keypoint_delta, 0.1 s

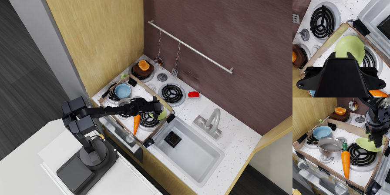R 51 798 420, 20 86 48, 5 48 -88, 22. Camera 946, 1 86 51, 100 -1 0

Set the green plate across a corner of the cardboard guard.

R478511473528480512509486529
